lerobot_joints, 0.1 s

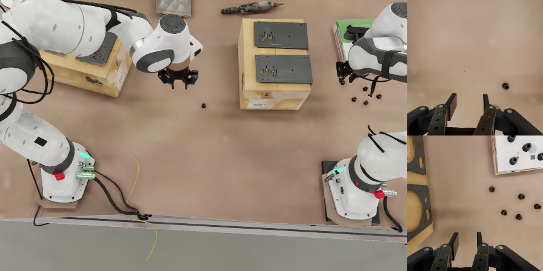R joints 8 -28 1 -165 2 136 8, 326 -473 171, -2 0 -100, 2 -100 0, 32. L joints -27 6 -28 -139 4 143 -59, 282 129 136, 0 0 -100, 2 -100 0, 45. Camera -278 22 1205, 33 1 -94, 5 -100 1
{"right_j1.pos": 7.8, "right_j2.pos": -27.9, "right_j3.pos": 0.9, "right_j4.pos": -164.6, "right_j5.pos": 1.7, "right_j6.pos": 135.8, "right_j7.pos": 7.9, "right_grip.pos": 37, "left_j1.pos": -26.9, "left_j2.pos": 5.7, "left_j3.pos": -28.1, "left_j4.pos": -138.7, "left_j5.pos": 4.4, "left_j6.pos": 143.0, "left_j7.pos": -58.6, "left_grip.pos": 51}

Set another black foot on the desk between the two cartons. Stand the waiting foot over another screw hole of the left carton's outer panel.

{"right_j1.pos": 4.5, "right_j2.pos": -23.4, "right_j3.pos": -2.8, "right_j4.pos": -166.7, "right_j5.pos": -0.9, "right_j6.pos": 143.1, "right_j7.pos": 2.8, "right_grip.pos": 38, "left_j1.pos": -29.8, "left_j2.pos": 13.6, "left_j3.pos": -27.4, "left_j4.pos": -133.5, "left_j5.pos": 10.7, "left_j6.pos": 144.6, "left_j7.pos": -65.1, "left_grip.pos": 50}
